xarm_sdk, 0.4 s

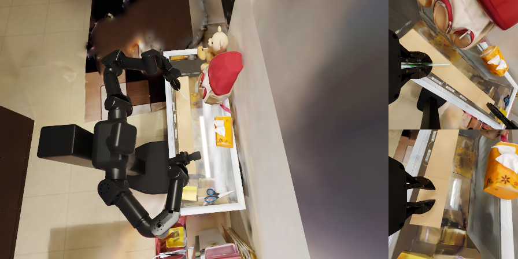R 363 -58 41, 20 21 -96, 17 -97 -17, 31. L 336 436 111, 28 -33 -90, -77 -64 0, 8. Camera 399 -257 1356, 2 29 -96, 100 -9 0
right.set_servo_cartesian([362.9, -58.2, 41.5, -169.6, -13.5, 7.8])
right.set_gripper_position(253)
left.set_servo_cartesian([335.6, 436.2, 110.6, -179.8, -25.3, -50.2])
left.set_gripper_position(62)

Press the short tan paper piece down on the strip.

right.set_servo_cartesian([361.9, -74.1, 31.8, -165.2, -11.8, 9.1])
right.set_gripper_position(261)
left.set_servo_cartesian([335.6, 436.3, 110.8, -179.8, -25.2, -50.2])
left.set_gripper_position(0)
